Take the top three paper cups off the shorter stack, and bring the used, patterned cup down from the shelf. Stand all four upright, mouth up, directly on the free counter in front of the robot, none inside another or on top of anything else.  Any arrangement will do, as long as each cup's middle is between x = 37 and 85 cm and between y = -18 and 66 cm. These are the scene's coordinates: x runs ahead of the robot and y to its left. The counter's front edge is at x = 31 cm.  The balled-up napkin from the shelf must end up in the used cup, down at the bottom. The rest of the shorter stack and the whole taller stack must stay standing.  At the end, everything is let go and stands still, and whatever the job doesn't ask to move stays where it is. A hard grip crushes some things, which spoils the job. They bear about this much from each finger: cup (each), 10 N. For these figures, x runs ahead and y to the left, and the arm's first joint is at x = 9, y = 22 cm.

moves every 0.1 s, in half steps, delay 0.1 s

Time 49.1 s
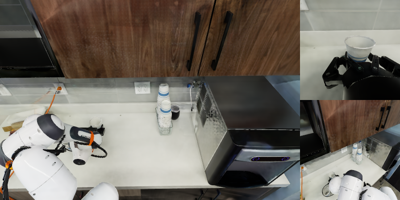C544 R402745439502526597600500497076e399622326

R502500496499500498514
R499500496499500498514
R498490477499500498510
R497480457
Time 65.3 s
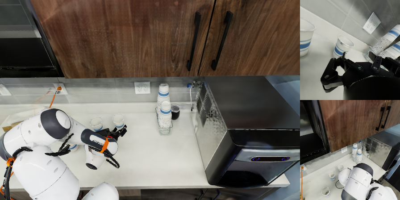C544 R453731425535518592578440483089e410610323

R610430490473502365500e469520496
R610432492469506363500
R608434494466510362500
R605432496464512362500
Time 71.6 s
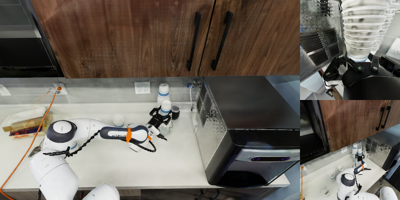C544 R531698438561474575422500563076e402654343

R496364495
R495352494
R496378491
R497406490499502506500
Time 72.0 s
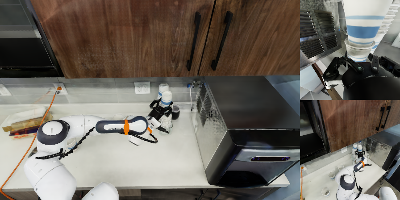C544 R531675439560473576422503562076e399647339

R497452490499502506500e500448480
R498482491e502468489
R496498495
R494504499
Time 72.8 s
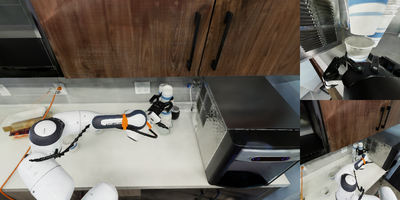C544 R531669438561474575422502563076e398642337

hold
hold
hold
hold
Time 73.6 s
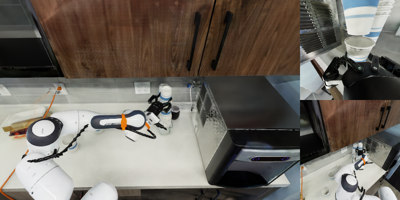C544 R526671437561476576421492561076e396636332

R371512435544476575500
R379522439549474588500
R409540453556476601500
R436550468560478610500
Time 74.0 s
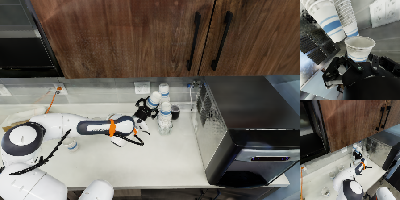C544 R508675430558484579424455547076e391625320

R458560487565482619500
R467568500567484625500
R474572509568488629500
R481572514567492632500e651412521
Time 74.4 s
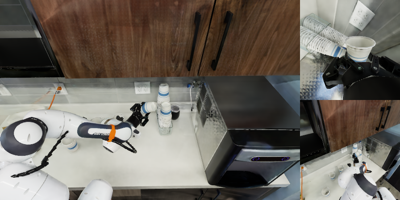C544 R496688428556496583463409520076e401610314

R485572516568498634500e640436527
R488570517567504635500
R486570518565510636500
R486574521562512636500
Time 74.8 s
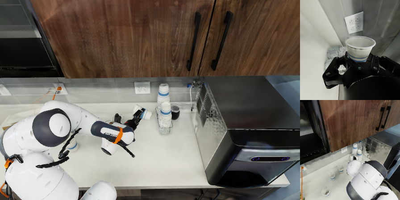C544 R489704430551510585539409487076e419601318

R487582520558518634500
R489596518553520633500
R494612515546522623500
R498626514540524615500
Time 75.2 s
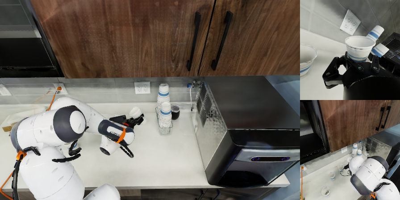C544 R481714433546518587584461463076e427601322

R512638509525522584500
R519650506514518555500
R527644502504512529500
R531632502500510517500e474594585
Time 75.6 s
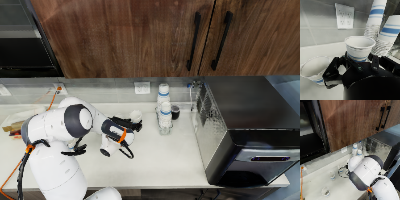C544 R479725434544524587590495456076e428605328

R536612501500508507500e479584571
R537594499501508504500
R538578497500510503500
R538570494500510503500
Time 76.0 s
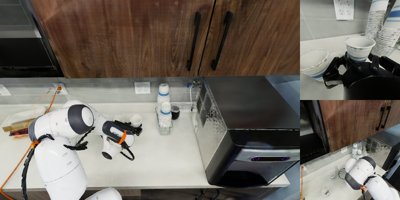C544 R478737435543526587590498456076e426613335

R537564492500510503500
R539562488501510502500
R539556488501510502500
R540550487501510502500
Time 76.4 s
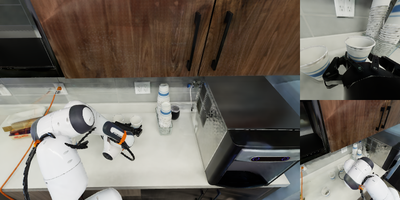C544 R478739436542526587590499457076e425615337

R540546487500512503500
R539544485500512503500
R539542485500512503500
R539544485500512503500
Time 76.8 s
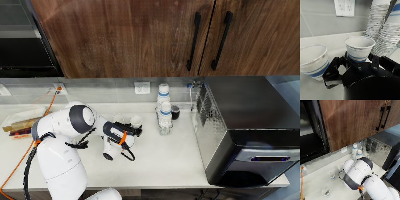C544 R478740436543526587590499456076e425617338

R535542486498508501500
R523534490
R511522494
R502508499
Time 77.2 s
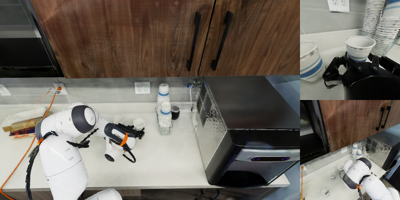C544 R483745434546527585588500452076e425619340

hold
R497492500
R497492500
R498494497
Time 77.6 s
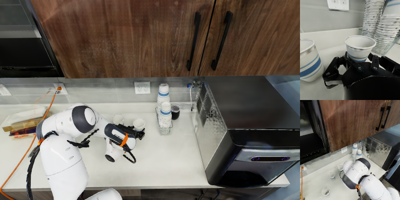C544 R483746434546526585588500452076e424621341

R498494497
R498494497
R498494497
R498494497
R498494497
R498494497
R498496494500500500514
R498498494499500498514
R490490477499500498510
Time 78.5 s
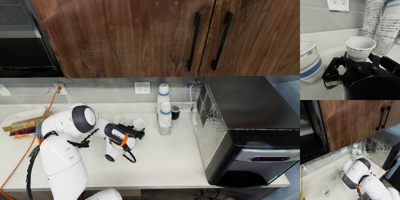C544 R483745434546526585588500452089e424620340

R482482463
R465460431
R453440405
R446410388
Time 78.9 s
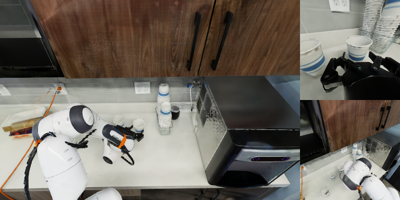C544 R478743428545527585588500453090e424615335

R444388382
R451370392
R459360403
R473378425
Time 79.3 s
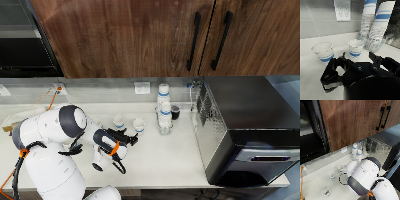C544 R469729413545527585589499453090e427601321

R484398442
R497432462
R503458480
R505476494
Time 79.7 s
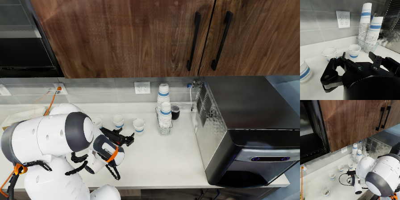C544 R467718406545528585588501453090e438590307

R507486502
R508490507
R509492508
R509492508
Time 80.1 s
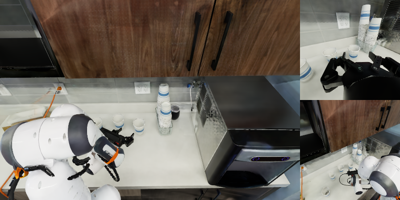C544 R467717405545527585588500453090e440589305

R506494508
R503496508
R500498507
R499500506
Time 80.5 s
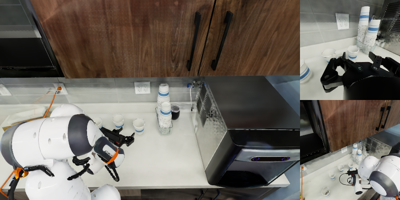C544 R467716405546526585588499452090e440589305

R499500506
hold
hold
R500504500
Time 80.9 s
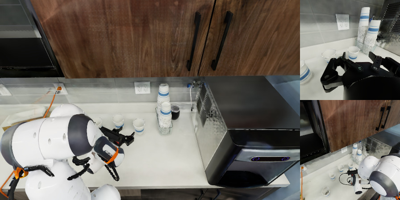C544 R467716406546526585588499452090e440589305

R500506500
R502506499
R500506500
R500504500
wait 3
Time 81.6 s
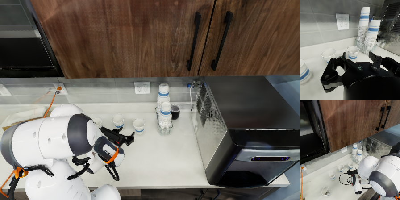C544 R468716406546526585588499452090e440589305

hold
hold
hold
hold
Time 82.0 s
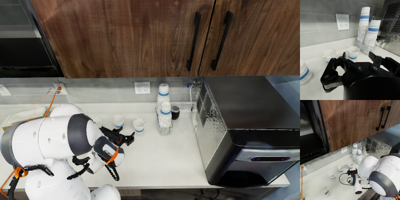C544 R468716406546526585588499452090e439589305

hold
hold
hold
hold
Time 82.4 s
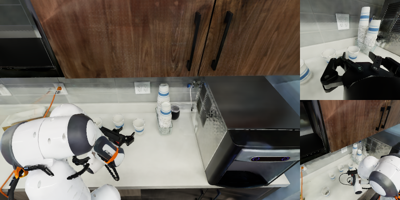C544 R467716406546526585588499452090e439589305

hold
hold
hold
hold
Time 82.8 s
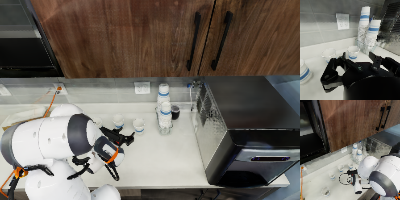C544 R467716406546526585588499452090e439589305

done
